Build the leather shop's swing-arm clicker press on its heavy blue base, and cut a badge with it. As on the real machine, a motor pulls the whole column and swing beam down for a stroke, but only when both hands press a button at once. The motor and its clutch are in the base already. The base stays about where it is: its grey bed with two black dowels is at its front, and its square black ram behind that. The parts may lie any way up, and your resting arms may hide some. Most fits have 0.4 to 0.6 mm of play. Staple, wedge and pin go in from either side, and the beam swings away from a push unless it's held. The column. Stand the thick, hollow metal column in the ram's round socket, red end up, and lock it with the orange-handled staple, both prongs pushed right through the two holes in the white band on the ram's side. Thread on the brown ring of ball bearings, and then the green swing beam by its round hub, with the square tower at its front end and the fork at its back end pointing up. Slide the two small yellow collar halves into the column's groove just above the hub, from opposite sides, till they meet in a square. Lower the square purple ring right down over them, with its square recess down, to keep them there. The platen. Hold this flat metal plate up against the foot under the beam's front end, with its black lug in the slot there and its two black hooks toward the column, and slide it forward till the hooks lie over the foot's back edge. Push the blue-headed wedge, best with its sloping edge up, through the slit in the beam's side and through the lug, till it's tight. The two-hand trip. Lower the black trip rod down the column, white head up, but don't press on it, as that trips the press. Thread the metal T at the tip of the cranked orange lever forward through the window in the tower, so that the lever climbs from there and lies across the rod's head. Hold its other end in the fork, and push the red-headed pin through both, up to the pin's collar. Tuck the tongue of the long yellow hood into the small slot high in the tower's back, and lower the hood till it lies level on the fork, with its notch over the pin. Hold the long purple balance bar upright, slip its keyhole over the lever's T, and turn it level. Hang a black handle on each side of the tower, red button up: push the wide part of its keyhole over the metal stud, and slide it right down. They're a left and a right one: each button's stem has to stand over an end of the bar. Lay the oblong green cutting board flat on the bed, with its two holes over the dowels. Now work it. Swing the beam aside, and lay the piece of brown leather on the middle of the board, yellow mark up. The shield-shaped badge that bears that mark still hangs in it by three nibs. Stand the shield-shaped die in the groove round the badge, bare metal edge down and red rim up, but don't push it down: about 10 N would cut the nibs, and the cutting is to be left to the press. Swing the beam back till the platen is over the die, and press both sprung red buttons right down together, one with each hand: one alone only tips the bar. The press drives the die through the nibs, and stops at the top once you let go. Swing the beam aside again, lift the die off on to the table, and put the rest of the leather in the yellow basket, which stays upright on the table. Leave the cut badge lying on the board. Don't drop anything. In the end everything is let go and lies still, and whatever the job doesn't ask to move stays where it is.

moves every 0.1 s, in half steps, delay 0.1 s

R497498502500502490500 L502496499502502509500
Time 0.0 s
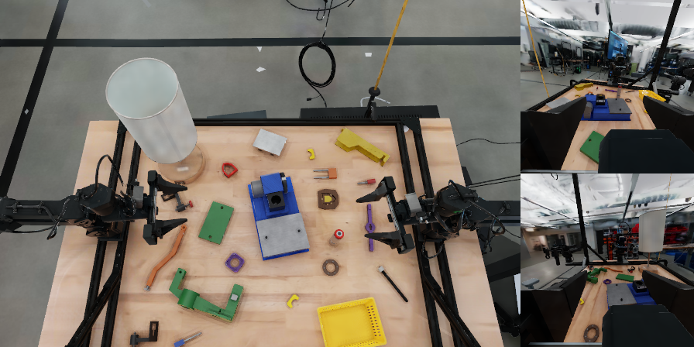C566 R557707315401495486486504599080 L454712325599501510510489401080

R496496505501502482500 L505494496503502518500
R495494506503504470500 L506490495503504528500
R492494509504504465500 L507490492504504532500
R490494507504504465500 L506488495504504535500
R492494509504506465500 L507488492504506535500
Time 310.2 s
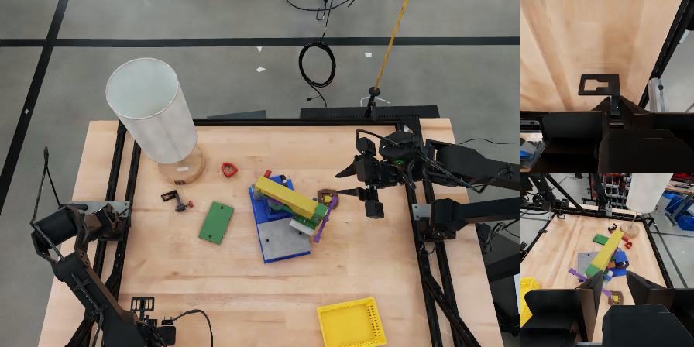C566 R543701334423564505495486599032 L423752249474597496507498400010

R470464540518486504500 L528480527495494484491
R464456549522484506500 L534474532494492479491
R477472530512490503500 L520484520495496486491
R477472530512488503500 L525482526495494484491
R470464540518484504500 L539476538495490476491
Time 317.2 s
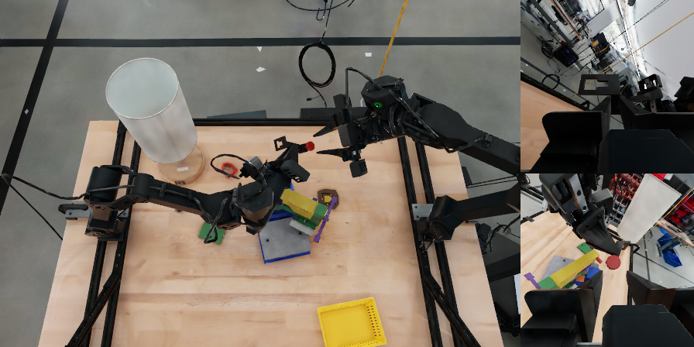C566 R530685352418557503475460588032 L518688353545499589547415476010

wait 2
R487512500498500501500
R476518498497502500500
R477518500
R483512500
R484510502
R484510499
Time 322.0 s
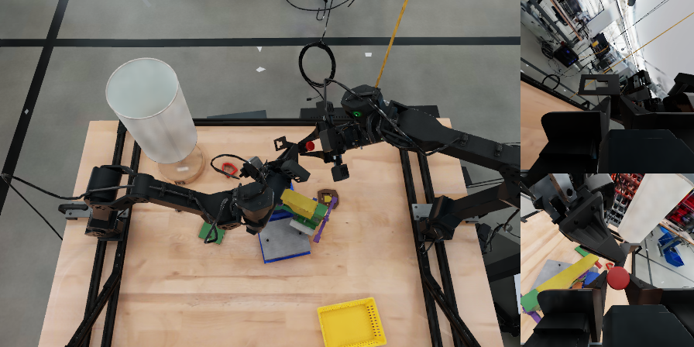C566 R521692352418557503476461589019 L518688353545499589547415476016

hold
hold
hold
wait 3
L493502488
L489502476
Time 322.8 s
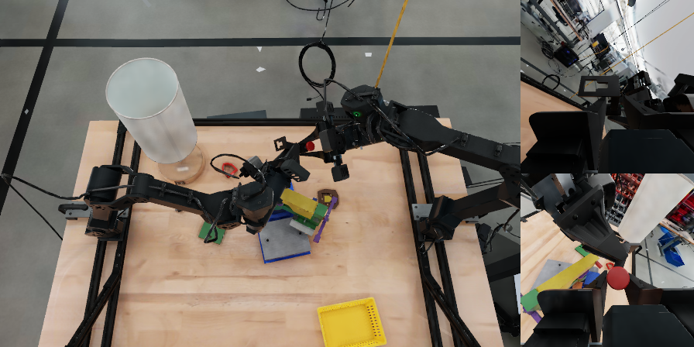C566 R521692352418557503476461589019 L518688353545499589547415476023

L492502479
L492500486
L490500487
L494502485
L493502488
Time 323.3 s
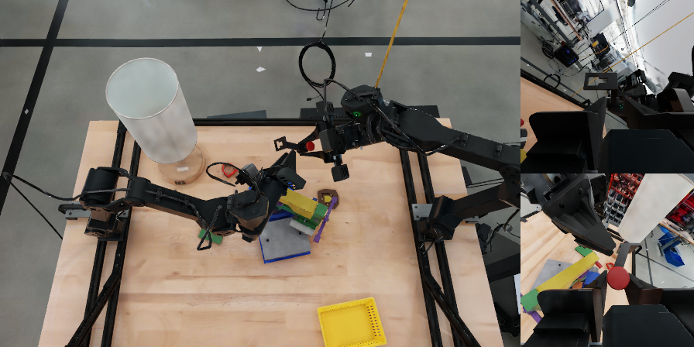C566 R521692352418557503476461589019 L516688348545499589547415476023

L494500489
L496502491
L496500491
L494500489
L495500494
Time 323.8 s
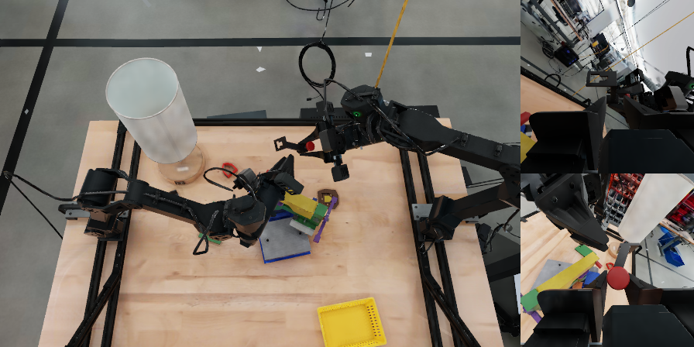C566 R521692352418557503476461589019 L515688346545499589547415476023

hold
hold
hold
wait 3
R509510496501494492490 L504506495502506509477
R517516492505490486490 L508510487505512516477
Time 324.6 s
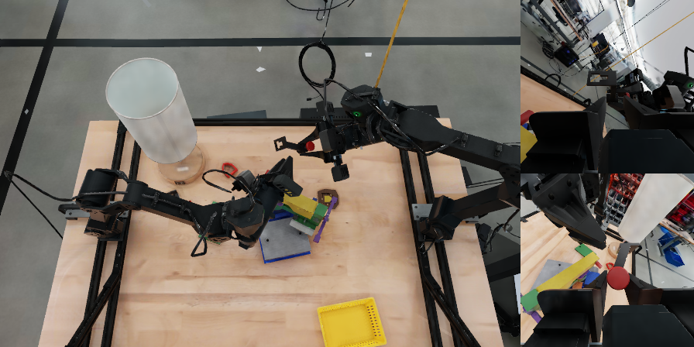C566 R521692351418558503476461589019 L514688345545499589547415475017

R527528490508484477490 L510518480508518524489
R532532489508480474490 L513522478510520527500
R534536485507476472490 L514522475512522529500
R535536486505476474490 L514522475510522530500
R536536485502474473490 L514522475510522530500
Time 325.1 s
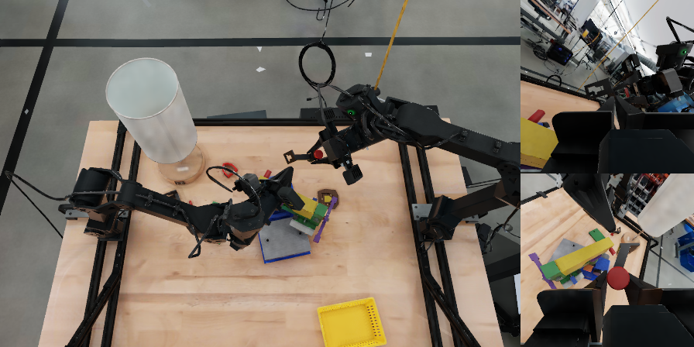C566 R529699349431573494454463581020 L517693340558505581560430461000

R536536485501474474490 L514524475509522528500
R538536484499472476490 L514524475509522528500
R539536486498472477490 L514524472510524530500
R538538484496470478490 L514524472510524530500
R538538484494470479490 L514524475509522528500
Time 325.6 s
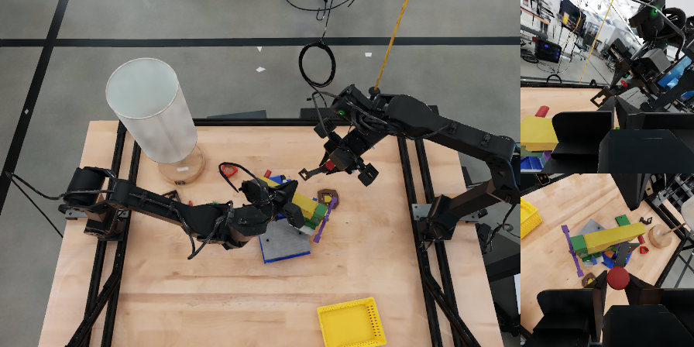C566 R538708345452585480430476567020 L520699334570516569566450444000

R540538483490470480490 L514524472507522530500
R542538483488470481490 L514522472507522530500
R540536483486472485490 L514524472507524530500
R537536482488474487490 L514524475507524530500
R519534478491482492490 L514526472507524530500
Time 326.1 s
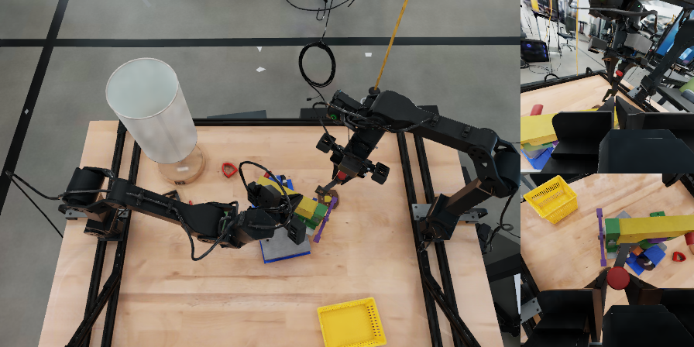C566 R548717341472589463412492548020 L523705328577532556564471429000

R505532474494490495490 L514526472507524530500
R498520481 L514528472504524529500
R499506496 L514526472504524529500
L512526473504524529500
L513526470503524530500
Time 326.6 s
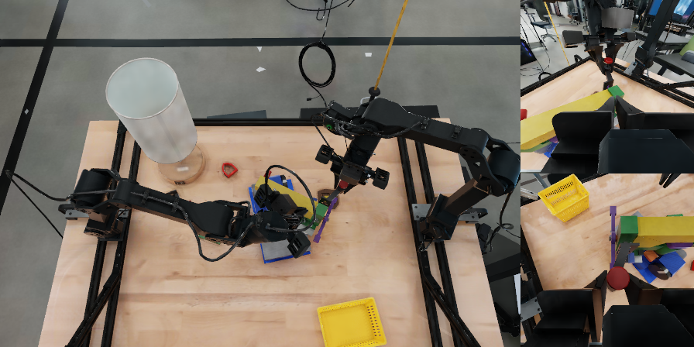C566 R550721338478588458409497542020 L526712321576550541553489416000

L514528472500524527500
L513526478501520522500
L511518484501514514500
L512514493502506509500
L513510500
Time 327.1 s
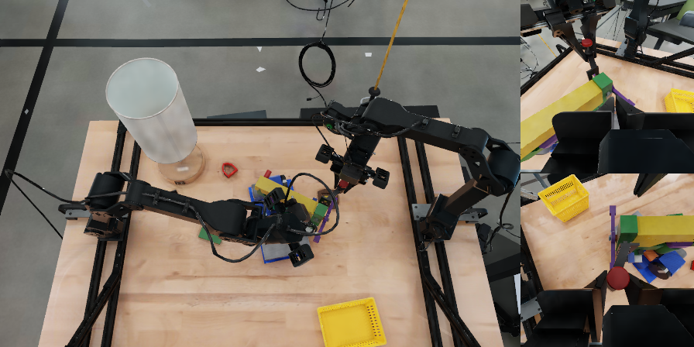C566 R550721338478588458409497542020 L529718316571564530539499408000

L512512503
L510510503
L508506501498502501500
L508506501
L508506501
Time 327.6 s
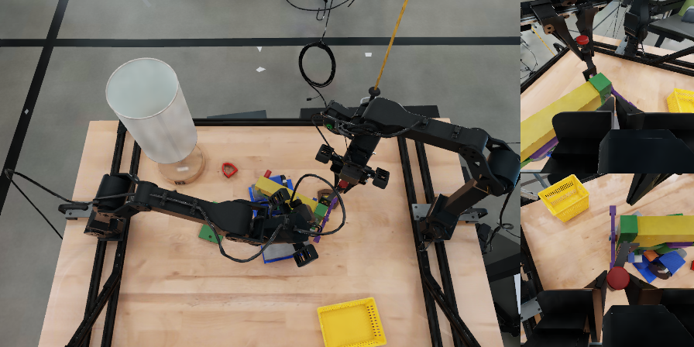C566 R550721338478588458409497542020 L532720316570565529539499408000

L508508501
L504504502
L503500500
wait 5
R498500497 L502500503
R496502495 L503500508
R498502494 L504502509
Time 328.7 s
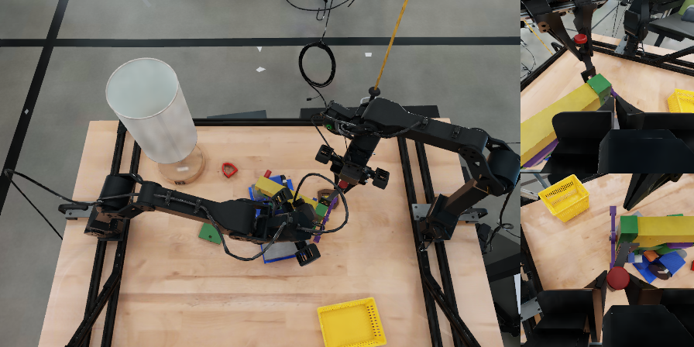C566 R550721337478588458409497542020 L533721317570565529539499408000

R498500497 L504502509
R496500495 L506502508
R499500496 L504500509
L503498508
L502500506
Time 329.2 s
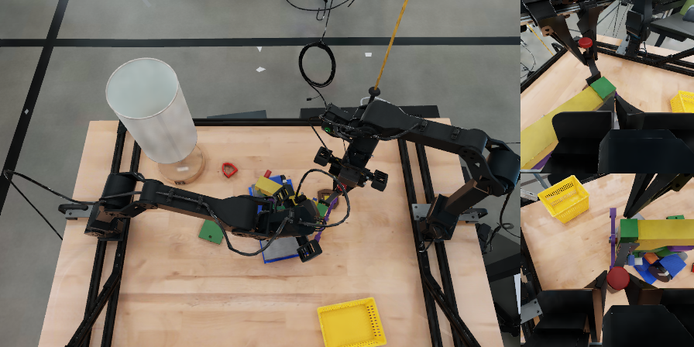C566 R549722336478588458409497541020 L534721319570565529539499408000

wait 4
R498500501
R498500501498502501490
hold
hold
hold
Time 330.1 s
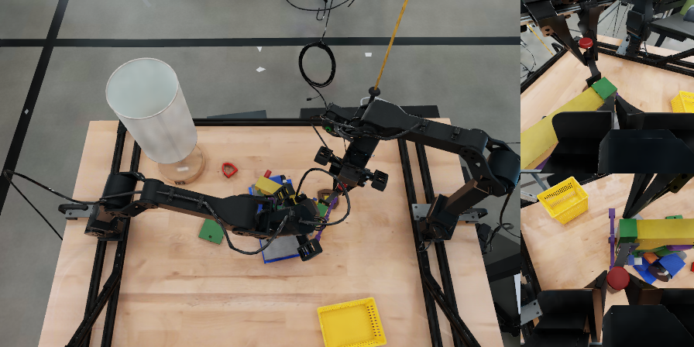C566 R549722336477588458410497542020 L534721320570565529538499408000

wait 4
R499500498
R499500496502500499490
R499498496
R499498496
R499500498
R497500500
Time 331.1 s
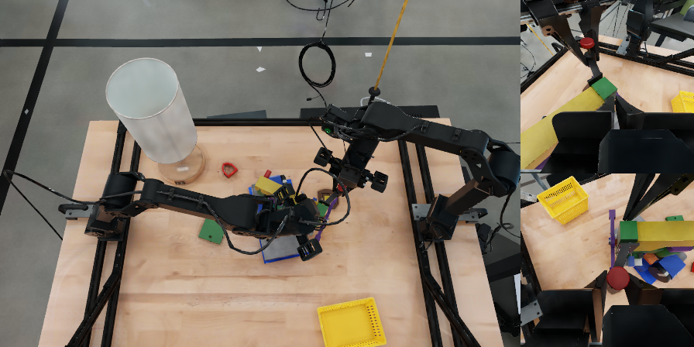C566 R549721336477588458409497542020 L534721320570565529539499408000

R497502500
R497502500
R499502498
R502502499
hold
R502500499
hold
R500498500
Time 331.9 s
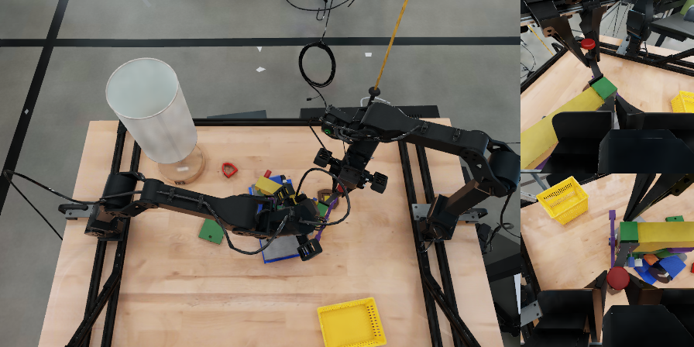C566 R549722335477588458409496542020 L534722320570565529539499408000

hold
R498500501
R496500498
R495502494
R494502492
R498502494
hold
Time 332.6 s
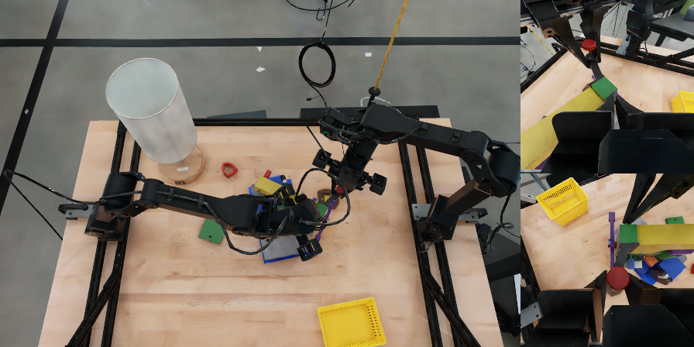C566 R548722334477588458410497542020 L534722320570565529538499408000

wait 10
R500502500
R500504497
R502506499
R502504499
R502504499
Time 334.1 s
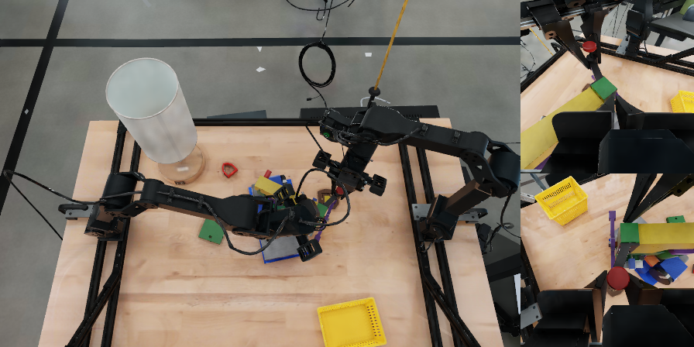C566 R548722334477588459410497543020 L534722319570565528538499408000

hold
R500502500
R497502500
hold
R498502501
hold
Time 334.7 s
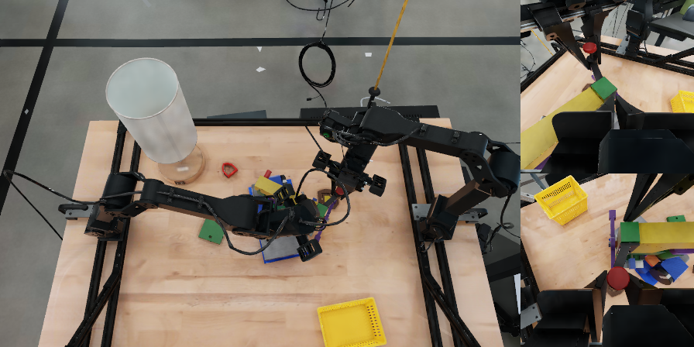C566 R548723334477588459410497543020 L534722319570565528538499408000

hold
R502500499
hold
R500504500
R500506500
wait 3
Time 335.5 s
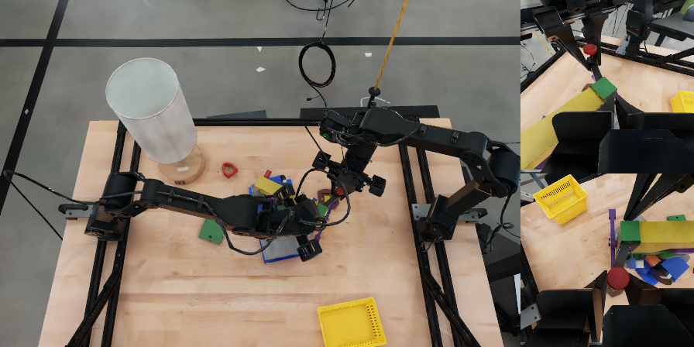C566 R548724334477588459410497543020 L534722319570565528538499408000

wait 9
R500504500
R500508500
R500506500
R498506501
R498508501
R500508500
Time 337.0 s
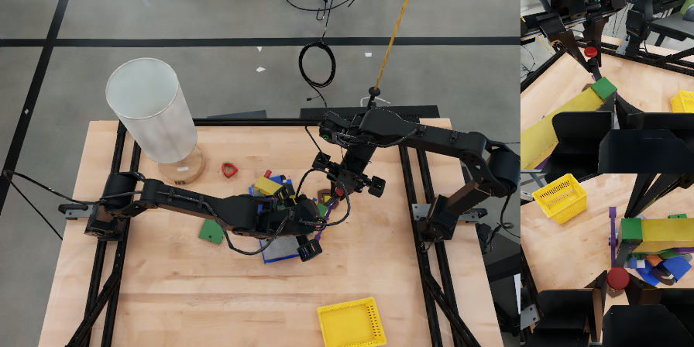C566 R548725334477588459410497543020 L534722319570565528538499408000

hold
hold
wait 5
R500502500502500499514 L493496490501502502540
R500502500502500499514 L484492482503502500540
R500502500500498500512 L477488480500502500540
